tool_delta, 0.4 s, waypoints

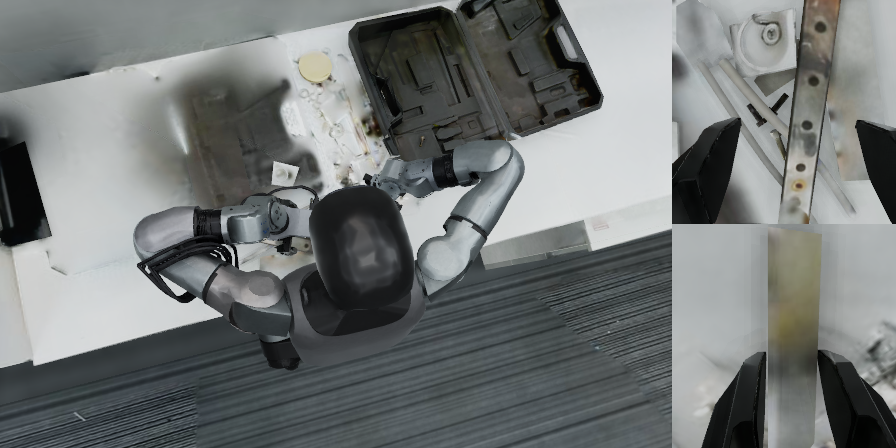R 230 1006 229, -2 100 -8, -89 2 45, 27. L 54 941 147, 37 93 -5, -10 -1 -100, 66. Camera 1023, 14 97 17, 99 -14 0

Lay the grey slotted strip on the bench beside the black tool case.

R500500500500500500473 L480511497496482511499
